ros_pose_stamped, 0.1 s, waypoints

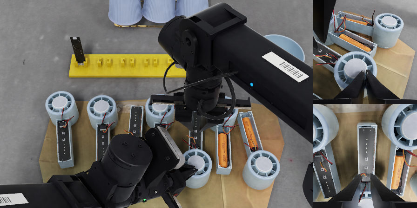R 360 -72 81, -4 0 -100, -7 -100 0, 11. L 275 -58 69, 41 -74 -52, -87 -49 2, 0. Camera 2 -1 700, 55 1 -83, 1 -100 0
right_pose: {position: {x: 0.3600, y: -0.0725, z: 0.0807}, orientation: {x: -0.999, y: 0.033, z: 0.021, w: 0.000}}
right_gripper: {position: 0.0107}
left_pose: {position: {x: 0.2751, y: -0.0580, z: 0.0690}, orientation: {x: 0.757, y: -0.435, z: 0.418, w: 0.251}}
left_gripper: {position: 0.0000}

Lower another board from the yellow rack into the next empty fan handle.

right_pose: {position: {x: 0.3621, y: -0.0695, z: 0.0900}, orientation: {x: -0.998, y: 0.049, z: 0.028, w: 0.025}}
right_gripper: {position: 0.0390}
left_pose: {position: {x: 0.2862, y: -0.0568, z: 0.0994}, orientation: {x: 0.759, y: -0.410, z: 0.444, w: 0.242}}
left_gripper: {position: 0.0390}
